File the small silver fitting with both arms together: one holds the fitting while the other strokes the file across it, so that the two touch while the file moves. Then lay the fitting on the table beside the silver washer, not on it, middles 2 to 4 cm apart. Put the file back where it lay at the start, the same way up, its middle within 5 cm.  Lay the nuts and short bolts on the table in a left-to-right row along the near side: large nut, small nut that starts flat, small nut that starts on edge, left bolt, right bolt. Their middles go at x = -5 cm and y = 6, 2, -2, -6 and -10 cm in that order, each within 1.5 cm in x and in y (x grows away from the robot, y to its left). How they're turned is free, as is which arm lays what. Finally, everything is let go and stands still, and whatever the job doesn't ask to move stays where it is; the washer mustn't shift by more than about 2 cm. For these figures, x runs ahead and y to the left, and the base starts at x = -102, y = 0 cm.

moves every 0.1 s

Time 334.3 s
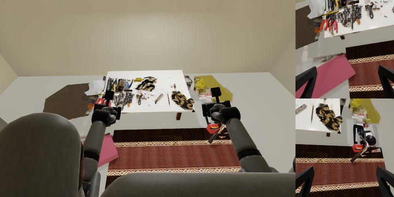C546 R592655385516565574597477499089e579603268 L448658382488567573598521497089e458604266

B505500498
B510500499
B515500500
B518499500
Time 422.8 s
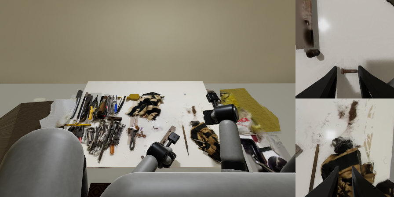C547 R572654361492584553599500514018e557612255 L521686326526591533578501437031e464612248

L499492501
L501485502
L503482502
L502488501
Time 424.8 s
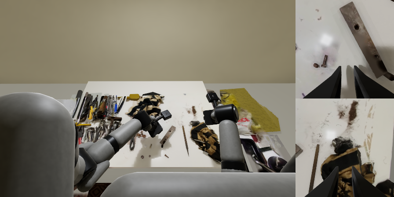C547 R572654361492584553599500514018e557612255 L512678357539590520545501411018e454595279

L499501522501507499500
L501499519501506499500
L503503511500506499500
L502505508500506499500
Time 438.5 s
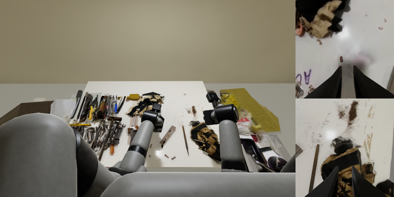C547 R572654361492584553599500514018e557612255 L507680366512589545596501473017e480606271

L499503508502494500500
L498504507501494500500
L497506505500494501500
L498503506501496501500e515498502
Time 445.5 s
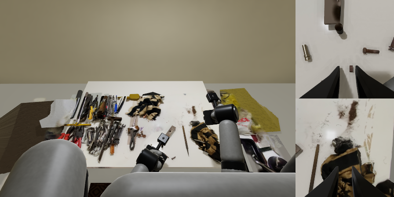C547 R572654361492584553599500514018e557612255 L511684325525588540583501445023e464613236

L500486501
L501482502
L502489501
L501497499
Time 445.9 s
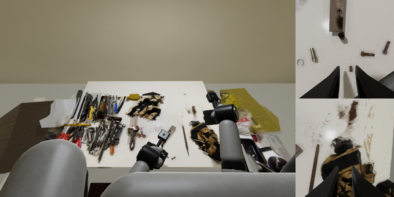C547 R572654361492584553599500514018e557612255 L511679326525588540584501446023e464613236

hold
hold
L498490500501498499500
L497480500503496498500
L491462504504495498500
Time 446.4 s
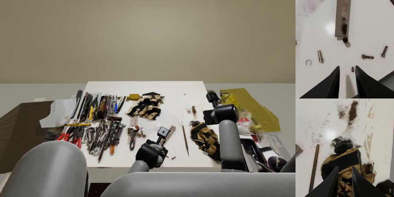C547 R572654361492584553599500514018e557612255 L510673327525586544586502448023e463613235

L483455503502495498500
L472452510503495498500
L466456514503495497500
L467465513502497497500
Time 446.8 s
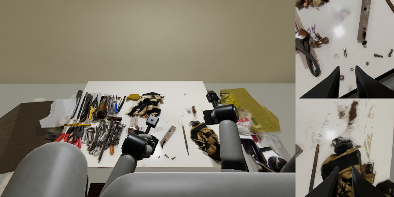C547 R572654361492584553599500514018e557612255 L498655331522584550590503456023e459612233

L470469514503497497500
L478479509503497497500
L487487505503496496500
L498495501501499496500
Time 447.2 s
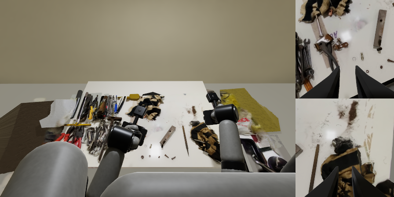C547 R572654361492584553599500514018e557612255 L487647336519581555592504462023e456611233

L504501498499501497500e497500499
L506500499
L502499500
hold
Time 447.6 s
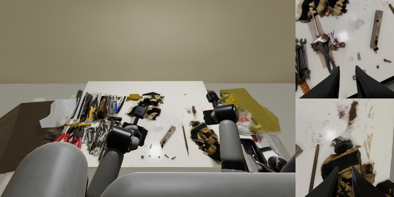C547 R572654361492584553599500514018e557612255 L489647335522581554592501461023e456611233

hold
hold
hold
hold
hold
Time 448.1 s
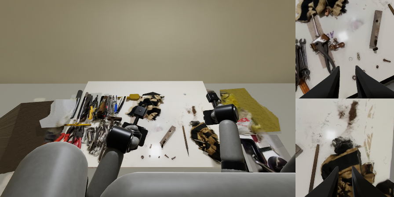C547 R572654361492584553599500514018e557612255 L489646335522581554592501461023e456611233

hold
hold
hold
hold
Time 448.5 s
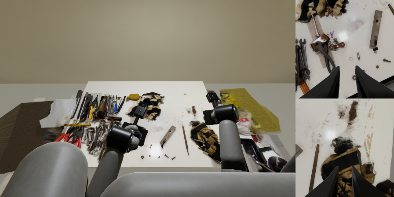C547 R572654361492584553599500514018e557612255 L489646335522581554592501461023e456611233

hold
hold
hold
hold
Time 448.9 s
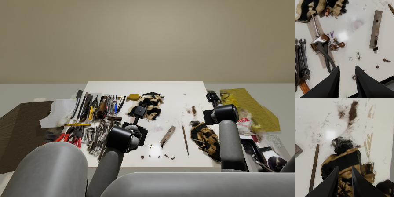C547 R572654361492584553599500514018e557612255 L489646335522581554592501461023e456611233

done
